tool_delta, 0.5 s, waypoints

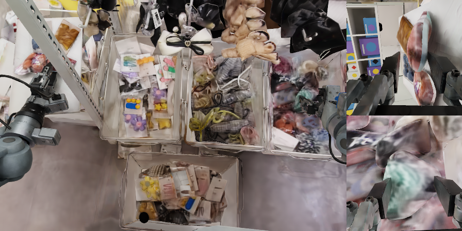R 441 958 408, -3 72 69, 100 1 3, 52. L -344 814 438, 13 25 96, -3 97 -24, 34. Camera 1082, 0 94 34, 100 0 0

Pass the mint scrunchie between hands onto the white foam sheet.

R522499453500500500459 L500497459501500500501
